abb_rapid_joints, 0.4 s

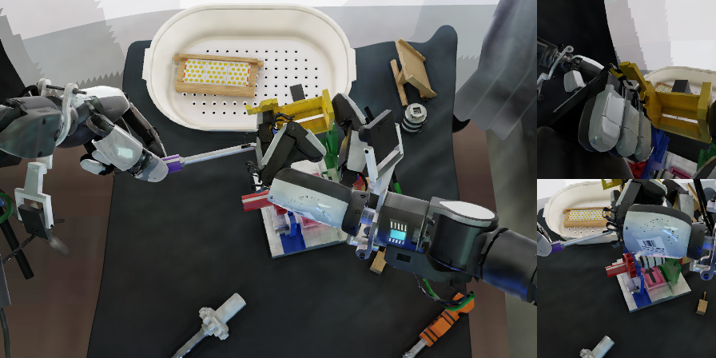R joints -27 -66 57 -49 26 -130, 490 18 203, 96 17 -20, 19 -98 6, 67, tips 10 119 82, 14 26 89, 20 76 14, 36 76 4, 53 77 -6. L joints 14 -51 74 -10 41 7, 437 195 124, 7 -97 -25, 68 23 -70, 18, tips 43 -92 60, 38 -47 63, 22 -65 6, 36 -66 -10, 51 -64 -22. Camera 148 15 843, 36 5 -93, 8 -100 -2
T_ROB_R: MoveAbsJ [-26.6,-66.1,57.2,-49.3,26.1,-129.7], vmax, fine, tool0;
T_ROB_R: g_MoveTo 66.5;
T_ROB_R: Set_thumb [10.3,118.8,82.2];
T_ROB_R: Set_index [14.0,25.8,88.5];
T_ROB_R: Set_middle [20.0,76.1,13.7];
T_ROB_R: Set_ring [35.9,76.3,4.1];
T_ROB_R: Set_little [52.8,76.7,-5.9];
T_ROB_L: MoveAbsJ [13.7,-51.4,73.5,-10.3,40.8,6.8], vmax, fine, tool0;
T_ROB_L: g_MoveTo 17.7;
T_ROB_L: Set_thumb [42.9,-92.0,60.1];
T_ROB_L: Set_index [37.9,-47.4,62.5];
T_ROB_L: Set_middle [22.1,-65.3,5.9];
T_ROB_L: Set_ring [36.0,-66.0,-10.0];
T_ROB_L: Set_little [51.0,-64.3,-22.3];

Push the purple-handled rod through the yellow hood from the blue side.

T_ROB_R: MoveAbsJ [-28.2,-67.2,57.7,-46.4,26.9,-133.2], vmax, fine, tool0;
T_ROB_R: g_MoveTo 22.3;
T_ROB_R: Set_thumb [10.1,119.4,82.1];
T_ROB_R: Set_index [13.9,25.5,88.5];
T_ROB_L: g_MoveTo 0.0;
T_ROB_L: Set_index [37.9,-47.5,62.5];
